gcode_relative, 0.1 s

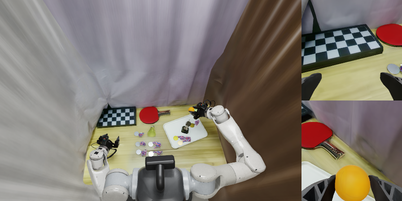R 507 -296 205, 56 48 -67, 71 -70 9, 43. L 357 301 151, 79 -23 -57, -28 -96 0, 82. Camera -107 40 1319, 54 -2 -84, -6 -100 -1

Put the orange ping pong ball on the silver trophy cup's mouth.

T1 G91 G1 X-19.3 Y6.3 Z-0.9 A1.6 B0.2 C-0.2 S36.3
T2 G91 G1 X0.0 Y0.0 Z0.0 A0.0 B0.0 C0.0 S82.4
